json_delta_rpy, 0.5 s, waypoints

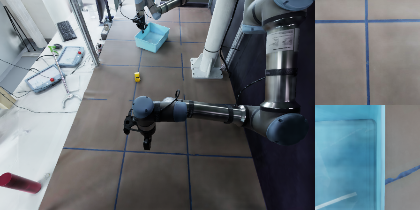R 599 -432 84, -5 2 -100, 91 -40 -5, 5. L 441 801 235, -4 -4 -100, -5 -100 5, 87. Camera 388 1143 1012, 2 -58 -81, -100 -4 0

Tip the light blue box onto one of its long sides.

{"right": {"position": {"x": -14.0, "y": -15.1, "z": 33.0}, "rotation": {"roll": -1.9, "pitch": -4.5, "yaw": -3.9}, "grip": 0.00}}
